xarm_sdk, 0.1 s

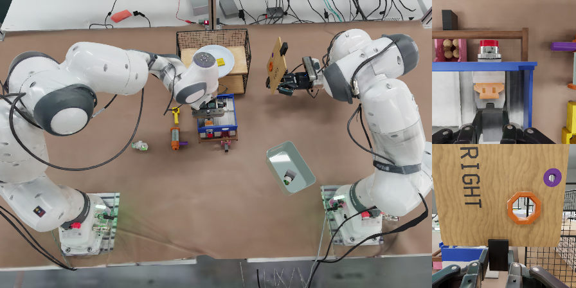R 500 -237 137, -3 100 0, 100 3 0, 27. L 386 39 81, 0 0 -100, -5 100 0, 24. Camera -185 17 1055, 40 -1 -91, -4 -100 -1
right.set_servo_cartesian([499.6, -237.1, 137.3, -1.1, -89.7, -87.3])
right.set_gripper_position(270)
left.set_servo_cartesian([385.9, 39.1, 81.3, 180.0, -0.1, -177.0])
left.set_gripper_position(241)

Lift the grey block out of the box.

right.set_servo_cartesian([499.6, -237.1, 137.2, -5.6, -89.7, -82.8])
right.set_gripper_position(0)
left.set_servo_cartesian([387.9, 36.2, 83.9, 180.0, -0.1, -177.0])
left.set_gripper_position(0)
